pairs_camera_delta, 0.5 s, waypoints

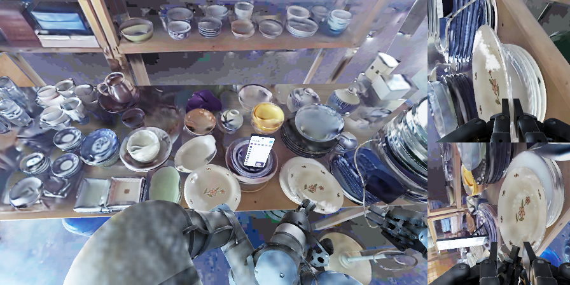R 441 196 559, -57 -35 74, 19 82 54, 28. L 295 200 654, 57 -23 79, -37 79 49, 7. Camera 751, 3 -53 -85

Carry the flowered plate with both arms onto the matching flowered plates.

R: position x=+0 y=+0 z=+0 rotation rx=+0.0 ry=-0.1 rz=-0.1 grip=-1 | L: position x=+0 y=-28 z=-59 rotation rx=+1.6 ry=+4.5 rz=-2.4 grip=-7
